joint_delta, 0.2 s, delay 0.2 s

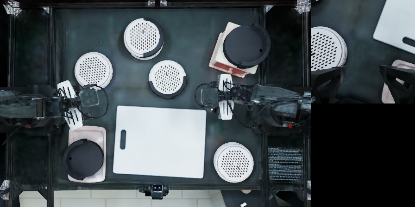R joints -13 -21 57 9 28 -19, 46 -190 72, 0 44 -90, -100 0 0, 50. L joints 2 -33 52 7 53 -20, 25 246 119, 9 -30 -95, -95 -30 0, 60. Camera 2 -5 867, 3 1 -100, 0 -100 -1

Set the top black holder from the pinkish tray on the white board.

R656435555357515759501 L308489506553558265501
